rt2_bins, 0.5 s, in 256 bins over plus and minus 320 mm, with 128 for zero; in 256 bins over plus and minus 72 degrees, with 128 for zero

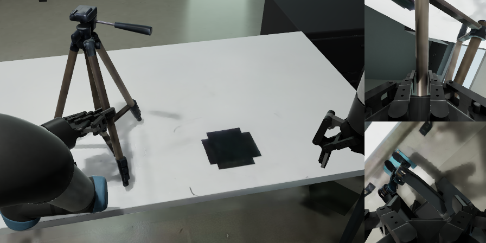R 331 -246 314, 2 1 -100, -67 -74 -2, 85. L 691 159 211, 62 -78 -11, 71 62 -34, 19. Camera -65 107 804, 75 -13 -64, -17 -99 0

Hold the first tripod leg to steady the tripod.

0 128 128 128 128 128 128 0 128 128 126 128 128 128 255
